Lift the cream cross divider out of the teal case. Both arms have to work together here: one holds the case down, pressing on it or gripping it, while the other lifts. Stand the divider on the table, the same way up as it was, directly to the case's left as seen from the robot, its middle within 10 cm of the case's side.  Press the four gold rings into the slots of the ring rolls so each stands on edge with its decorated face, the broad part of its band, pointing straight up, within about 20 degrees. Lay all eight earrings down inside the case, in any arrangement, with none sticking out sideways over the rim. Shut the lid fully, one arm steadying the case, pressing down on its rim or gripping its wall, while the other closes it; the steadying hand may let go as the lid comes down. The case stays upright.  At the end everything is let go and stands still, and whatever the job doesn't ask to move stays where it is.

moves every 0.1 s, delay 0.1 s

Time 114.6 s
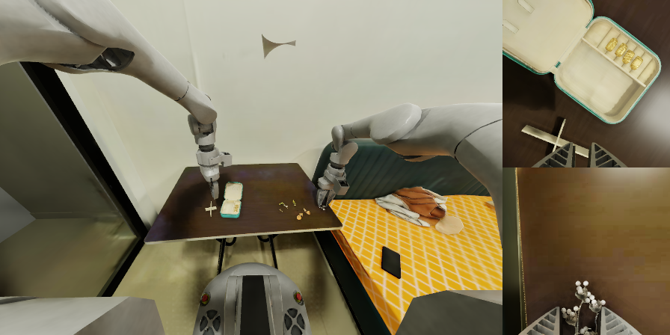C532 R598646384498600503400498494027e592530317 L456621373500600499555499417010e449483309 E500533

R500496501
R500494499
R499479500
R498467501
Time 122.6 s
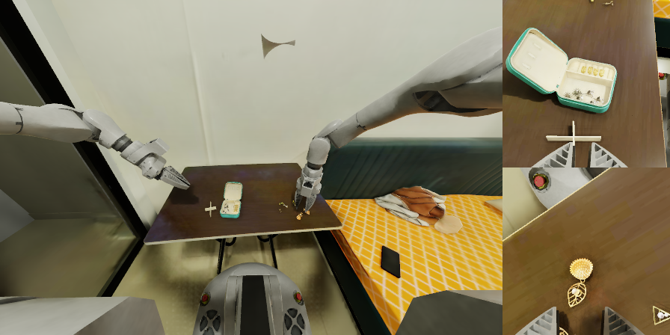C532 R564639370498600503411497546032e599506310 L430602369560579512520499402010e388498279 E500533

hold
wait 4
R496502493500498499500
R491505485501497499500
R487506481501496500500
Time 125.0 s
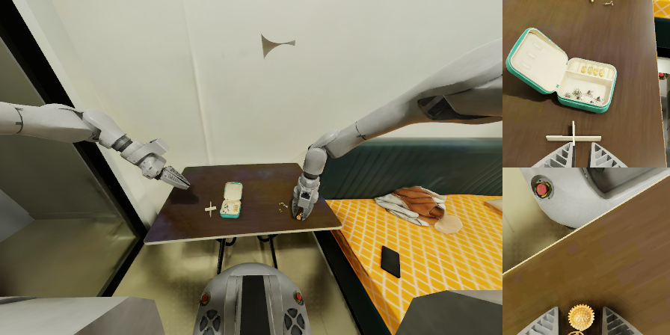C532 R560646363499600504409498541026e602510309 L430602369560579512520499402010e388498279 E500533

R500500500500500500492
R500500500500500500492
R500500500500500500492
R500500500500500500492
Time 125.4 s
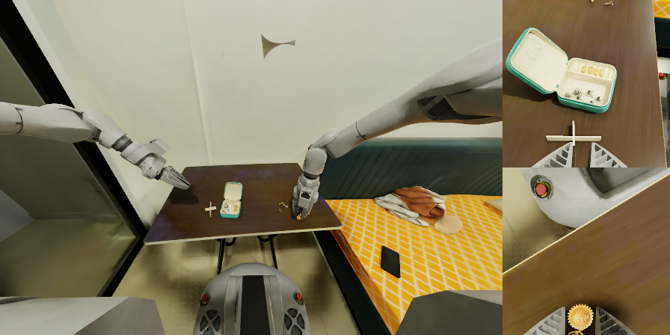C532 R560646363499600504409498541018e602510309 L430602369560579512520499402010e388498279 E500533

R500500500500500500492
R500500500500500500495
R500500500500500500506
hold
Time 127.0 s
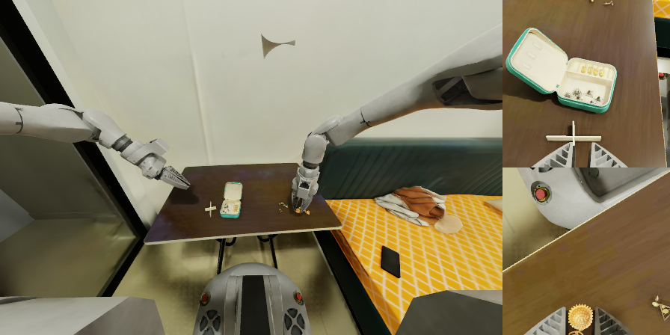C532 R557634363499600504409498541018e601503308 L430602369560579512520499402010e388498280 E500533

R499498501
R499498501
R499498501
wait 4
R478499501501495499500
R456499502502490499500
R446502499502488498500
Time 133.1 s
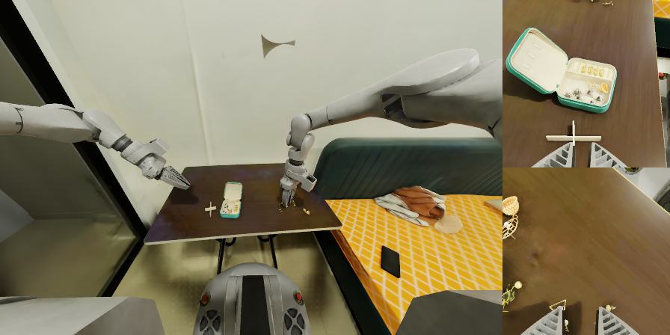C532 R555636374497600502434500425023e590515317 L430602369560579512520499402010e388498279 E500533

R550503502496491501500
R534506503499495501500
R520508504
R510505502
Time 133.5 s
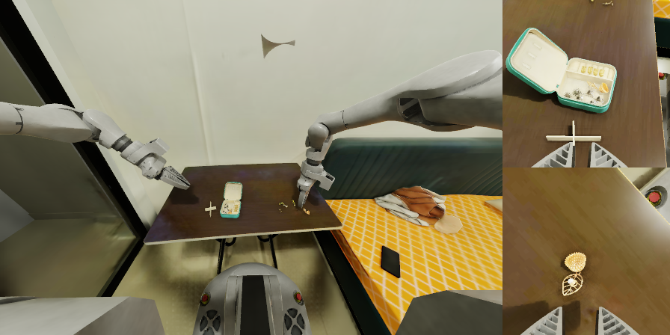C532 R568639376496600500439498421023e596515314 L430602369560579512520499402010e388498279 E500533

R504502499
R502501500
R502501500
R502500500
R502500500
hold
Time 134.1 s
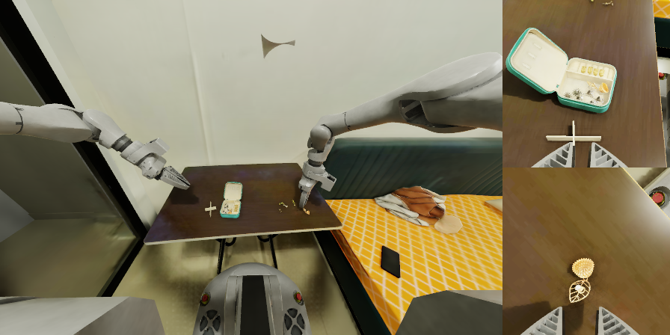C532 R568639376496600500439498421023e597516314 L430602369560579512520499402010e388498279 E500533

hold
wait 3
R506502494499502500509
R512505488499504499509
R516507485500505499506
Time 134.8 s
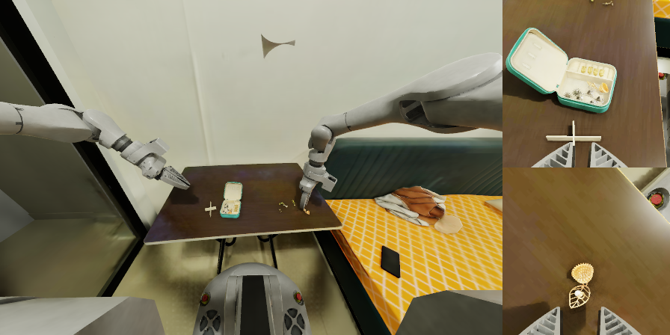C532 R570640374496600500437497423030e598516313 L430602369560579512520499402010e388498279 E500533

R516506484500505499500
R510508490
R504510497
R501509498
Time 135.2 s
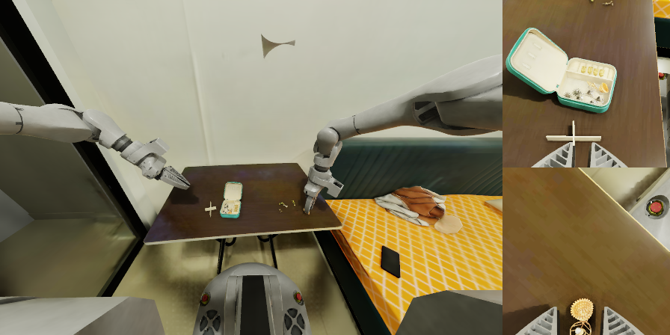C532 R574643370497600500433498425031e601517311 L430602369560579512520499402010e388498279 E500533

R501507499
R500505500
R500504500
R500503500
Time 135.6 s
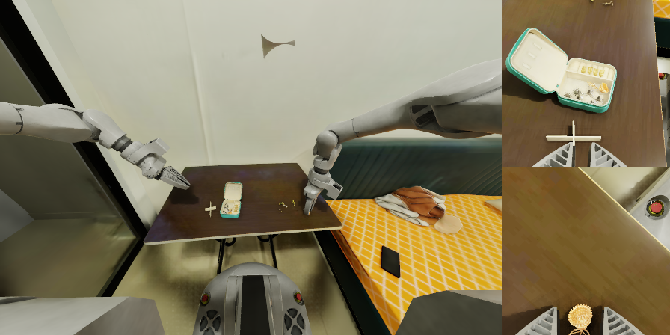C532 R574645370497600500433498425031e601518311 L430602369560579512520499402010e388498279 E500533

hold
hold
hold
R501500500500500500495
R500500500500500500495
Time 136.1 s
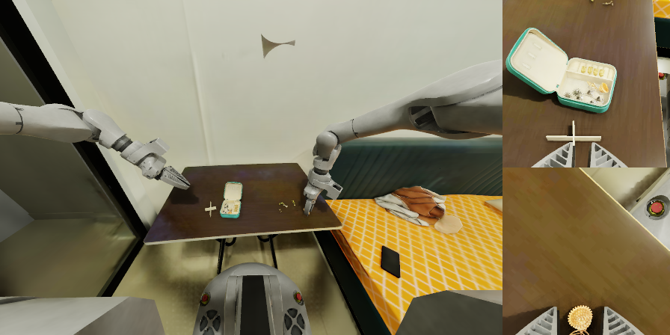C532 R574646370497600500433498425028e601518311 L430602369560579512520499402010e388498279 E500533

R500500500500500500492
R500500500500500500492
R500500500500500500492
R500500500500500500492
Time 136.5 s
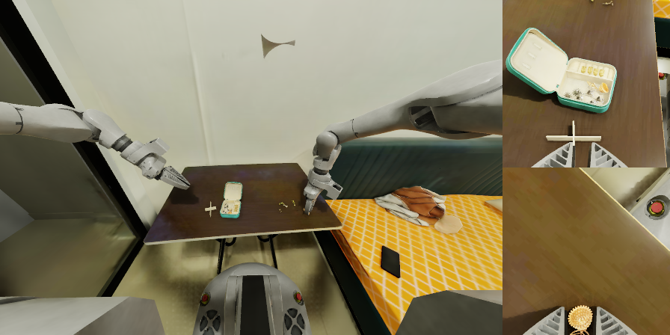C532 R574646370497600500433498425018e601518311 L430602369560579512520499402010e388498279 E500533

R500500500500500500492
R500500500500500500493
R500500500500500500495
R500500500500500500495
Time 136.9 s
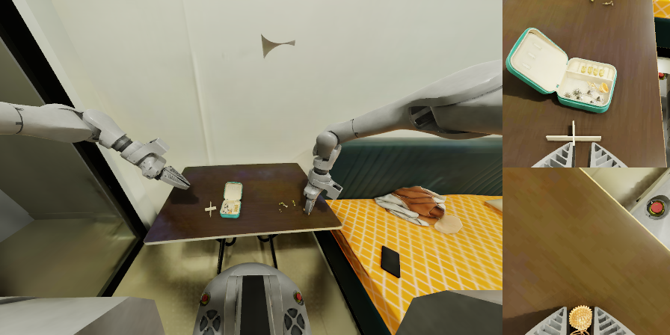C532 R574646370497600500433498425017e601518311 L430602369560579512520499402010e388498279 E500533

R500500500500500500506
hold
R500497500
R500493500
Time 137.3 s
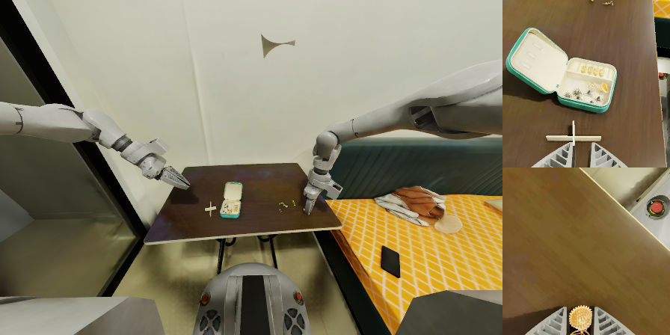C532 R574646370497600500433498425017e601517311 L430602369560579512520499402010e388498279 E500533

R500482500
R499472499
R495473500
R492479500
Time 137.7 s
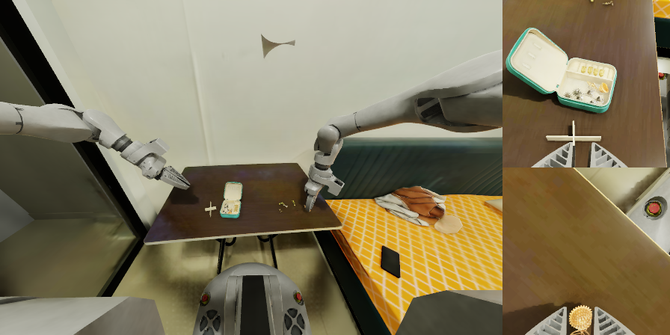C532 R574637370497600500433498426017e601513311 L430602369560579512520499402010e388498279 E500533

R491486500
R491489500
R494493500
R497496500
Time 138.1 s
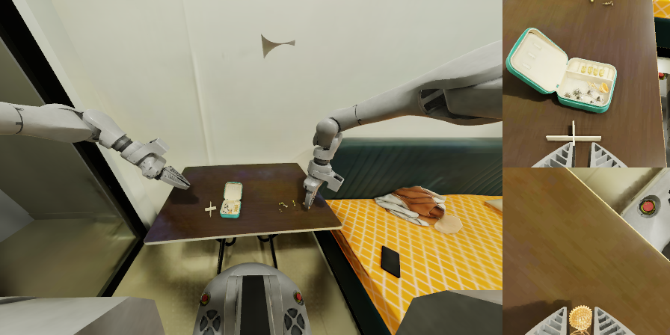C532 R572634370497600499433498426017e600511311 L430602369560579512520499402010e388498279 E500533

R498498500
R498498500
R498498500
R498498500
R499498500
hold
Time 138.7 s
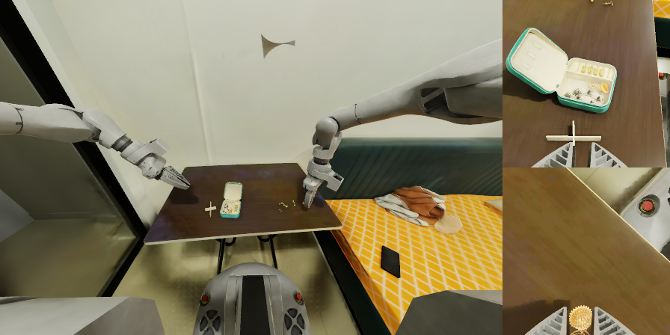C532 R571634370497600500433498426017e600511311 L430602369560579512520499402010e388498280 E500533

hold
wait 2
R477500501500505501500
R454499503501511502500
R448501503501512502500
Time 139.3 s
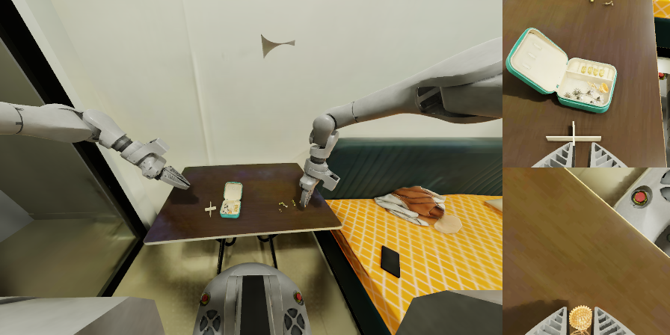C532 R560632370495600501428497431017e597511313 L430602369560579512520499402010e388498279 E500533

R450503503501512501500
R449503504502513501500
R448502505502512501500
R447501506502512501500e469496510
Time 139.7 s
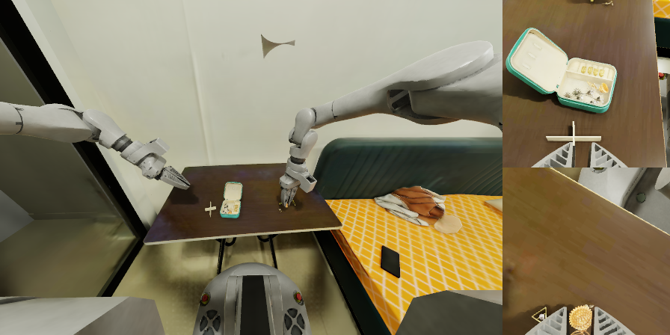C532 R535633370491600503415494448017e585512318 L430602369560579512520499402010e388498279 E500533

R446502506502512501500e468496509
R448501508503512501500
R447500508503513501500
R448502507503513501500
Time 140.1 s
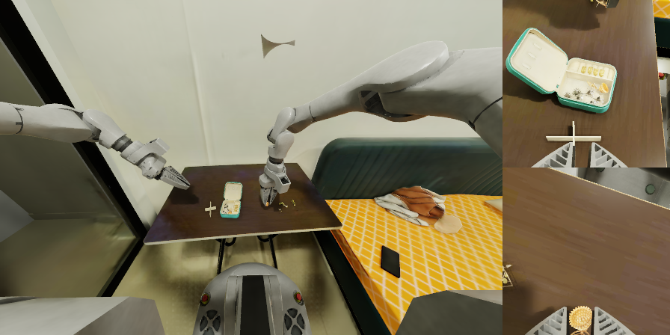C532 R512632372490599507407493465017e573512321 L430602369560579512520499402010e388498279 E500533

R446502506503512501500
R445502505502512502500
R444502505502513502500
R447503506502512502500
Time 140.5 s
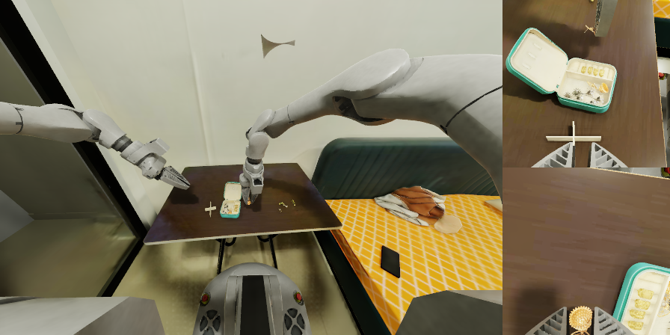C532 R492631373489599511402491480017e562515322 L430602369560579512520499402010e388498279 E500533

R448503505503511502500
R459508504505507503500
R467512503506503504500
R483516503503501502500
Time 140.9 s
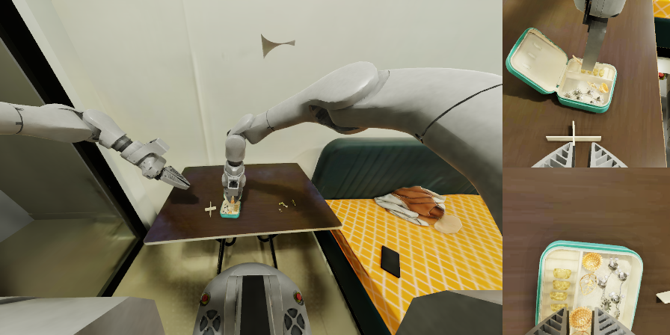C532 R474634374485597519401487490017e552520322 L430602368560579512520499402010e388498279 E500533

R493518503
R498517504
R500515502
R501509502
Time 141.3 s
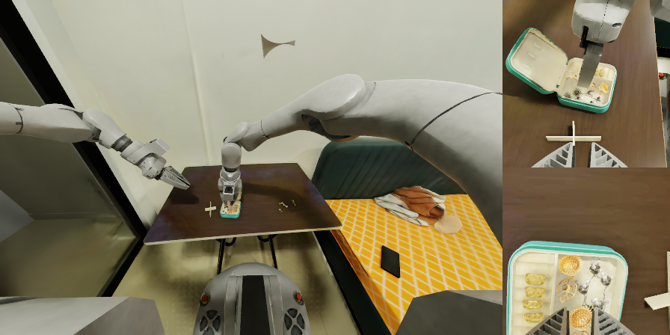C532 R472639375485597519401487490017e550523322 L430602368560579512520499402010e388498279 E500533

R502505502
R502503502
R502502502
R502502502
R503502502
R502502501
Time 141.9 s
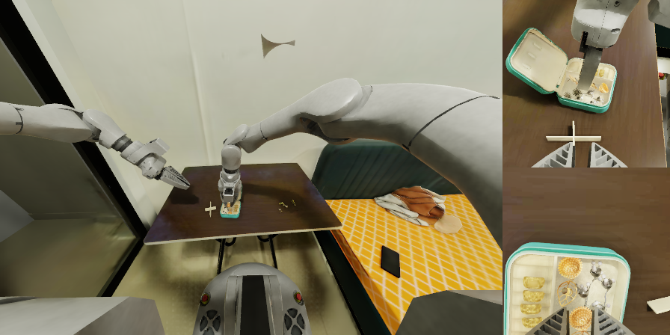C532 R472640375485597519401487490017e550524322 L430602368560579512520499402010e388498279 E500533

hold
hold
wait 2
R500500501500500500514
hold
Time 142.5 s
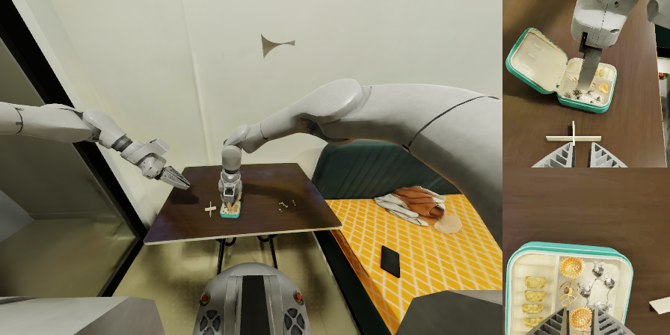C532 R472640375485597519401487490021e550524322 L430602368560579512520499402010e388498279 E500533

hold
R500500500500500500493
R501500500500500500495
R500500499500500500495
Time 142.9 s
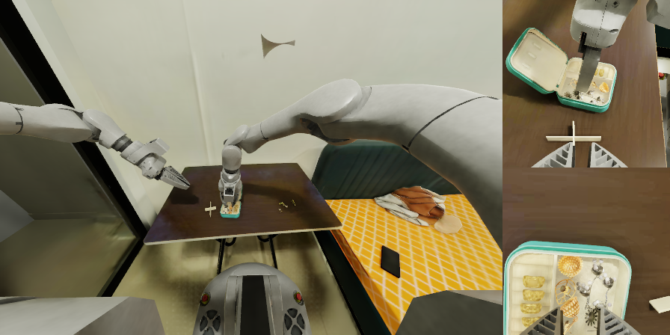C532 R472640375485597519401487490022e550524322 L430602368560579512520499402010e388498279 E500533

hold
hold
hold
R502489499
R503479497
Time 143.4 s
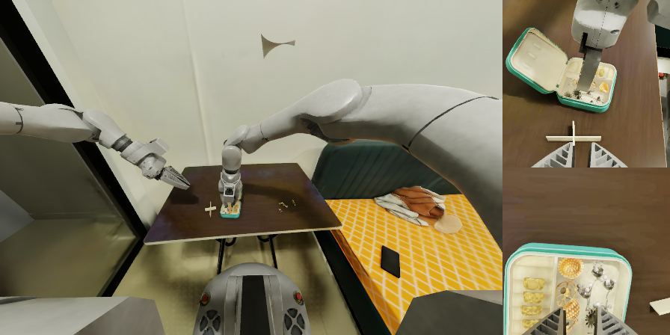C532 R473639375485597519401487490022e551523322 L430602368560579512520499402010e388498279 E500533

R522482503499498499500
R542492508498497498500
R553498510498496498500
R552498509497496498500
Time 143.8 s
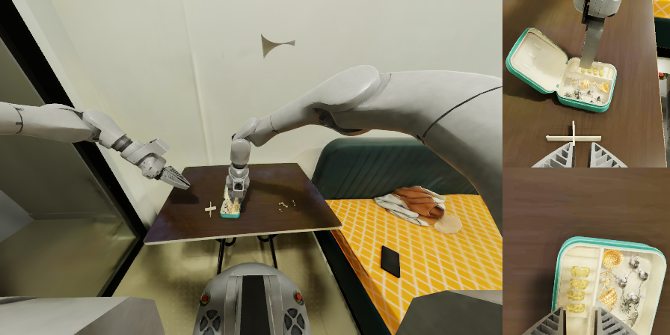C532 R487636377487598516402489486022e558519323 L430602368560579512520499402010e388498279 E500533

R552498508497496498500
R553498510497497498500
R552498510497497498500
R552498510498497498500
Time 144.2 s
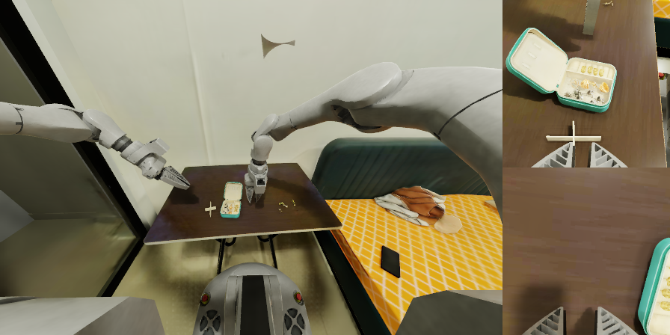C532 R508635381490599512402493481022e568518323 L430602368560579512520499402010e388498279 E500533

R552500509497497498500
R552499509497496498500
R552500508497496498500
R552501506496497498500
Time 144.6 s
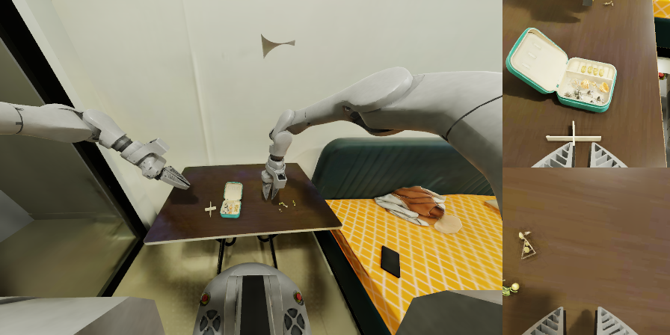C532 R530635385493599508403495474022e573521322 L430602368560579512520499402010e388498279 E500533

R553502507496497498500
R552502506496497498500
R545504505497498499500
R539506504497498499500e493514501
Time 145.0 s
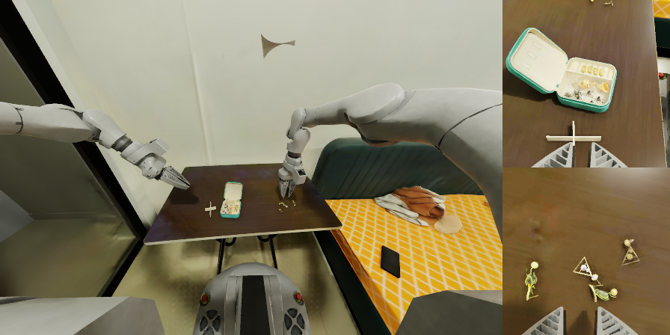C532 R552636389497600504405498470022e574527322 L430602368560579512520499402010e388498279 E500533

R526509502
R513510503
R505508501
R500504500
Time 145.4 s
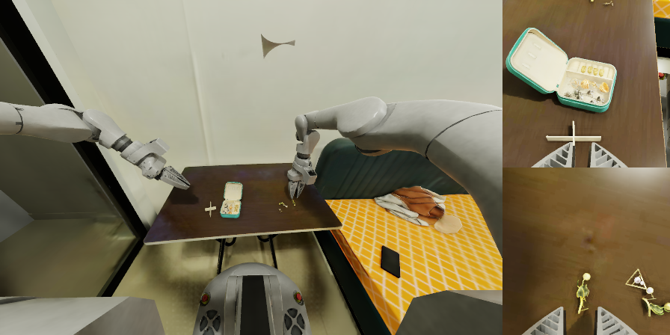C532 R560639390497600502405498469022e573531323 L430602368560579512520499402010e388498279 E500533

hold
hold
hold
hold
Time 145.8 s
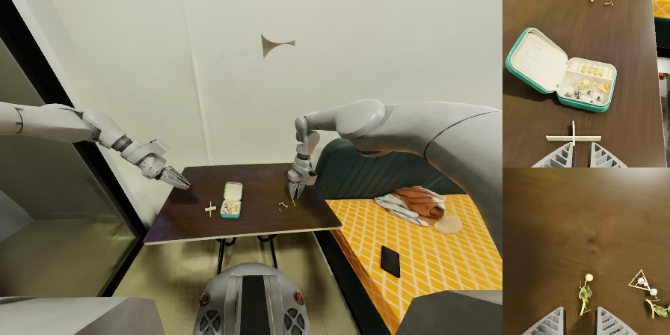C532 R560640389497600502405498470022e575531322 L430602368560579512520499402010e388498279 E500533

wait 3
R500508494500504501506
R500517487500508501506
R504514492500506500500
R504508499
R500506501
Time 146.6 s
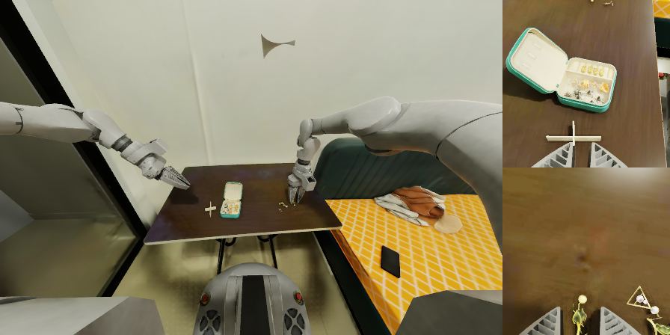C532 R560645387497600502403497476026e578531321 L430602368560579512520499402010e388498279 E500533

R499506501
R499504501
R499502501e496496501
Re497495501
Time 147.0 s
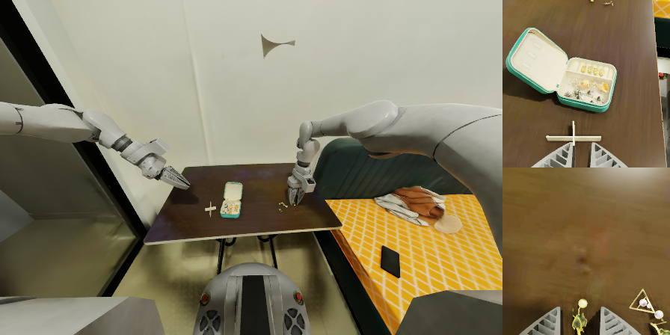C532 R560647386496600502403497477026e578532321 L430602368560579512520499402010e388498279 E500533

R500500500 B500500500
R500500500500500500500 B500500500
hold
R502499500
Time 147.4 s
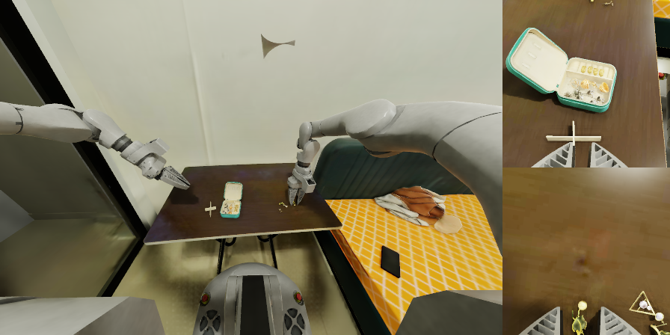C532 R560647386496600502403497477026e578531322 L430602369560579512520499402010e388498279 E500533

hold
R502499499500500500495
R502500499500500500495
R501499500500500500492
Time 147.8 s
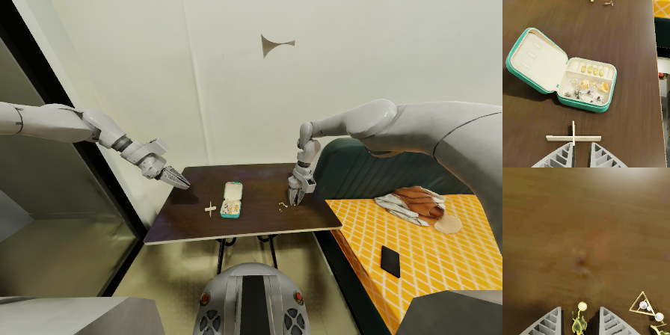C532 R561647386496600501403496477021e578531321 L430602369560579512520499402010e388498279 E500533

R500499500500500500492
R500499500500500500492
R500500500500500500493
R500500500500500500495
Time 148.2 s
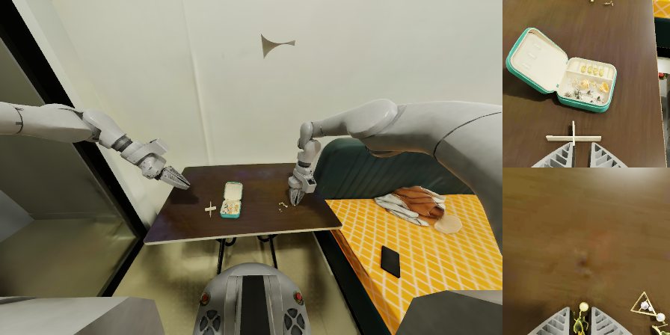C532 R561647386496600501403496477011e578531321 L430602369560579512520499402010e388498279 E500533

R500500500500500500495
R500500500500500500495
R500500500500500500495
R500500500500500500506
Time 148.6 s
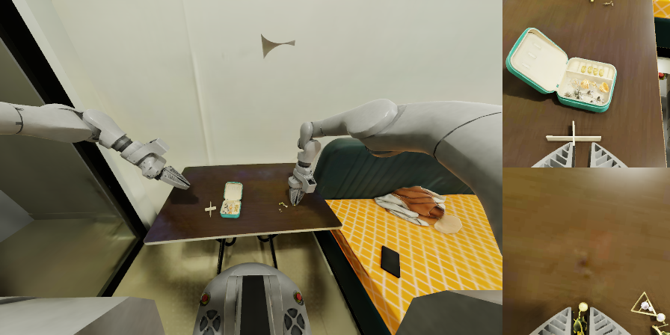C532 R561647386496600501403496477010e578531321 L430602369560579512520499402010e388498279 E500533

hold
R500496500
R500493500
R500482500
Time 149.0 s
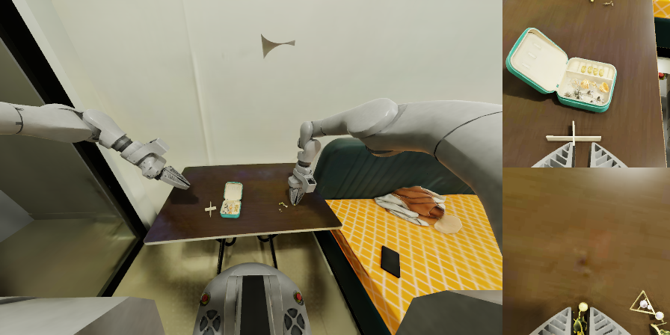C532 R560645386496600501403496477010e579528321 L430602369560579512520499402010e388498279 E500533

R500473500
R496474500
R491480500
R491487499e494485501
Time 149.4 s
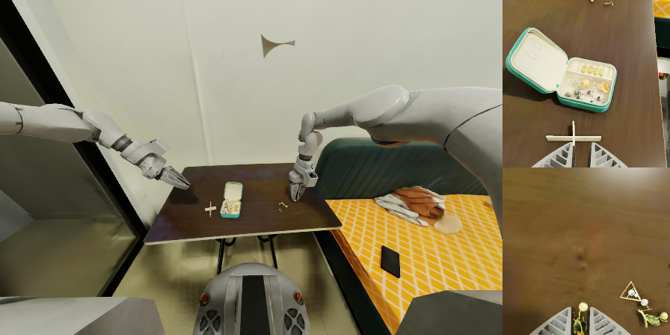C532 R559636385496600501403496478010e579523321 L430602369560579512520499402010e388498279 E500533

R492491499e493486501
R493493502
R496497502
hold
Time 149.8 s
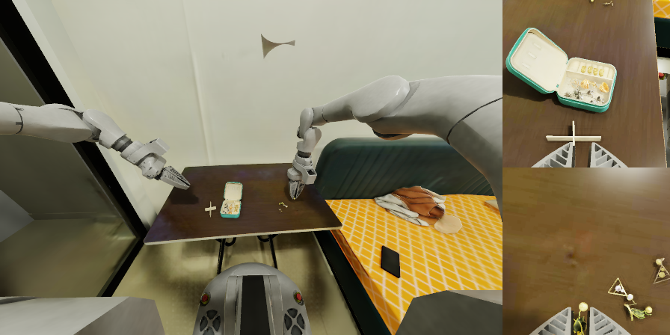C532 R557634385496600501403496477010e578520321 L430602369560579512520499402010e388498279 E500533

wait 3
R476500496500508499500
R453500492500516499500
R443499490500519498500
R442498489500521498500
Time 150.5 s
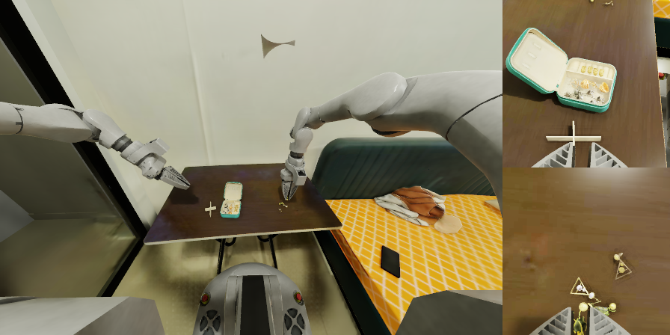C532 R542634383495600502400496494010e574517321 L430602369560579512520499402010e388498279 E500533

R442498489501521498500
R446498490501519497500
R447498490500518498500e478496501
R444499490500518499500e476501501
